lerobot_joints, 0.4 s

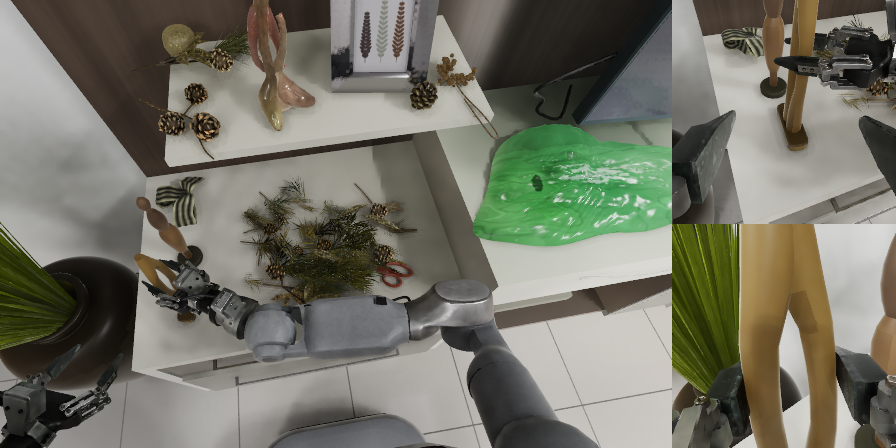R joints -11 81 -57 93 53 -4 30, 463 338 174, 57 81 -12, 82 -58 0, 51. L joints -18 52 74 -132 -70 -3 28, 298 393 238, 85 -31 -43, -34 -94 0, 80. Camera 126 0 902, 48 -7 -88, -15 -99 0
{"right_j1.pos": -10.6, "right_j2.pos": 80.6, "right_j3.pos": -56.5, "right_j4.pos": 93.2, "right_j5.pos": 52.8, "right_j6.pos": -4.0, "right_j7.pos": 30.4, "right_grip.pos": 58, "left_j1.pos": -17.5, "left_j2.pos": 51.8, "left_j3.pos": 73.5, "left_j4.pos": -132.2, "left_j5.pos": -69.6, "left_j6.pos": -2.6, "left_j7.pos": 27.8, "left_grip.pos": 91}

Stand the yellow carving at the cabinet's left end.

{"right_j1.pos": -10.8, "right_j2.pos": 80.9, "right_j3.pos": -56.8, "right_j4.pos": 93.3, "right_j5.pos": 52.5, "right_j6.pos": -4.3, "right_j7.pos": 30.7, "right_grip.pos": 84, "left_j1.pos": -17.5, "left_j2.pos": 51.8, "left_j3.pos": 73.5, "left_j4.pos": -132.2, "left_j5.pos": -69.6, "left_j6.pos": -2.6, "left_j7.pos": 27.8, "left_grip.pos": 91}
